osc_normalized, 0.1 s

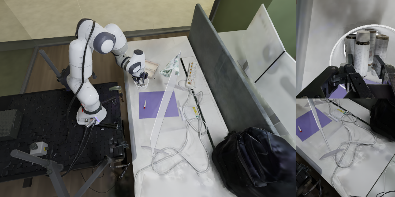R 375 253 66, 0 0 -100, 98 22 0, 39. Camera 290 -609 1185, 9 52 -85, 98 -17 0

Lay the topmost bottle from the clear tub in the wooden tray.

[0.000, 0.000, 0.000, 0.000, 0.000, 0.000, 0.22]
